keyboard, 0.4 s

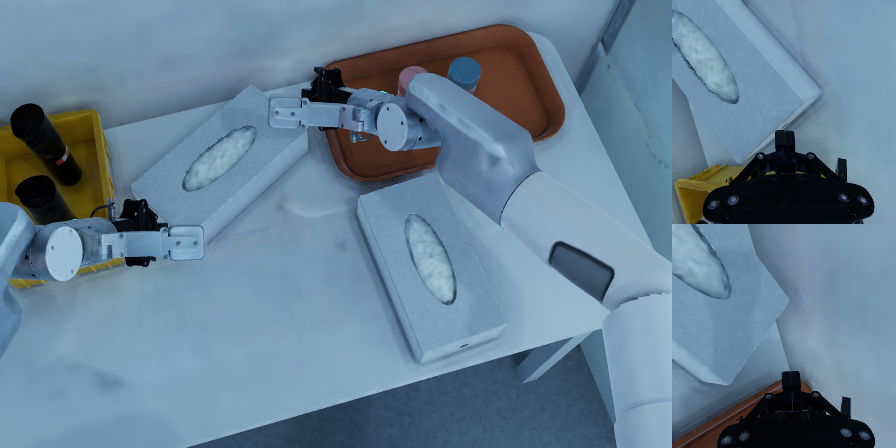R -40 949 631, -55 60 58, 4 -67 74, 0. L -248 953 412, 31 83 46, 2 48 -88, 0. Camera 1049, 0 92 40, 100 0 0

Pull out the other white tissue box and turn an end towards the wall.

R> a9 w7 i2 q1 l1 L> a11 w2 q2
